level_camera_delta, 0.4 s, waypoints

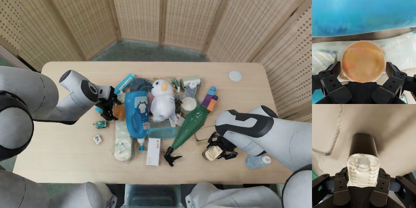R 274 850 88, -35 88 -31, 67 1 -74, 47. L -208 875 302, 47 87 -15, -9 -12 -99, 85. Camera 905, 0 93 37, 100 0 0

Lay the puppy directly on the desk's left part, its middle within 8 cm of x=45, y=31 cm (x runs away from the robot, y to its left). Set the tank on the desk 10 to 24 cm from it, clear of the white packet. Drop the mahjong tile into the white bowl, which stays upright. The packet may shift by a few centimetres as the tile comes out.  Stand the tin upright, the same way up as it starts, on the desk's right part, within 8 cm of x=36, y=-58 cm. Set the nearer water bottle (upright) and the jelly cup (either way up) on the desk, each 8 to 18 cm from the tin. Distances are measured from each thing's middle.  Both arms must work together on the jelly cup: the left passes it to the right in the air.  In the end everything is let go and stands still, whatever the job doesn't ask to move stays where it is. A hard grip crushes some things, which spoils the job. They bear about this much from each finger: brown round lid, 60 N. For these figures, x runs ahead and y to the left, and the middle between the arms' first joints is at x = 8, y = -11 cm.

R503503501499500499460 L502499500499500500501
